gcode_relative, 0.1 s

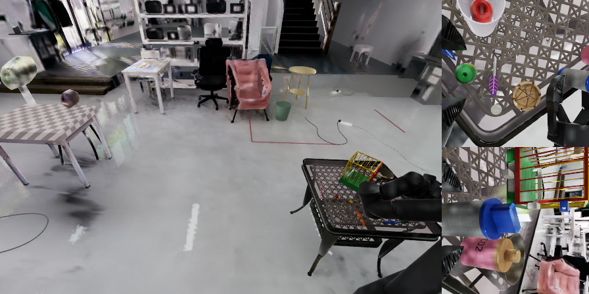R 334 -220 38, 87 40 -30, 42 -91 0, 65. L 211 -18 116, 14 -35 -93, -81 -58 10, 60. Camera -163 1197 1055, 77 -23 -59, -29 -96 0

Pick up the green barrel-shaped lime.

T1 G91 G1 X0.0 Y0.0 Z0.0 A0.0 B0.0 C0.0 S65.9
T2 G91 G1 X-1.9 Y1.6 Z-2.6 A1.0 B-0.8 C-1.2 S60.3
